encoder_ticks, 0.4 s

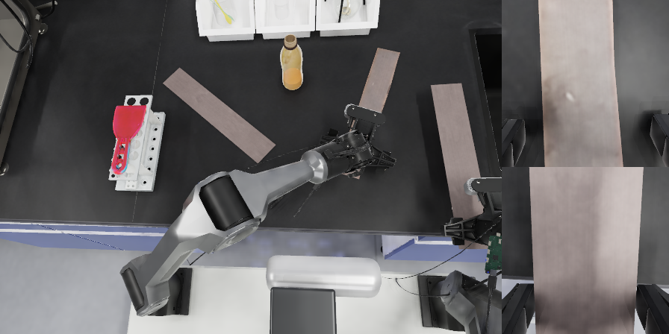R joints -26 53 -21 8 52 -33, 135 -336 61, 23 2 -97, 7 -100 0, 64. L joints -59 133 -103 17 44 -47, 319 -132 17, 38 -18 -91, -38 -92 2, 82. Camera -20 -9 834, 34 14 -93, 4 -99 -14
1750,2655,1810,2137,2637,1675,64,1381,3564,882,2245,2551,1509,82

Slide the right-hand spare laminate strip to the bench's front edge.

1750,2655,1810,2137,2637,1675,24,1384,3574,877,2243,2556,1506,67
